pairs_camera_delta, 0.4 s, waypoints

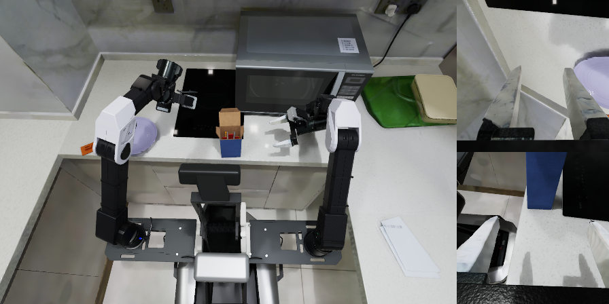R 172 -71 912, -93 20 30, -3 -87 49, 97. L -224 -204 910, -11 -14 98, -23 97 11, 45. Camera 888, -2 -49 -87

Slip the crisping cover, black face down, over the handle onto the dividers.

R: position x=+1 y=+1 z=+0 rotation rx=-0.1 ry=+0.0 rz=+0.1 grip=+1 | L: position x=-64 y=-4 z=+14 rotation rx=+2.1 ry=+1.2 rz=-18.4 grip=+8
